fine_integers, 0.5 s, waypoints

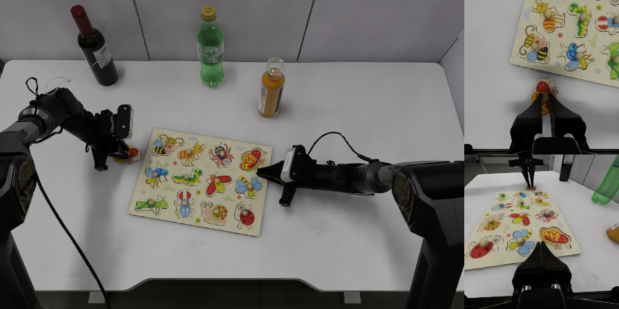R 362 -78 17, 24 85 -46, 96 -27 0, 0. L 411 255 18, 3 -34 -94, -100 -6 0, 11. Camera 9 -3 847, 44 0 -90, 1 -100 1
36244,-7842,1724,-17967,-13639,-10880,0,41086,25524,1755,20994,-19755,3742,1115

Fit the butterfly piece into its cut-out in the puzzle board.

35967,-8110,1053,-18332,-13803,-10512,0,40821,21868,6683,21964,-19007,3282,0
